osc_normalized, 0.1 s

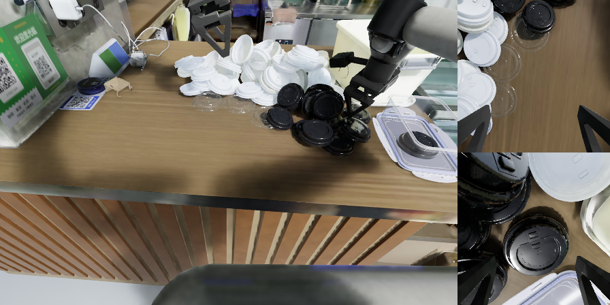R 565 -277 42, 15 -7 -99, 65 -74 16, 74. L 547 74 199, 1 -34 -94, -100 -3 0, 82. Base. Camera 64 62 373, 70 0 -72, 1 -100 1

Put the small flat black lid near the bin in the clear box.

[-0.006, -0.011, -0.055, 0.001, 0.009, -0.004, -0.63, 0.000, 0.000, 0.000, 0.000, 0.000, 0.000, -0.84, 0.000, 0.000, 0.000]
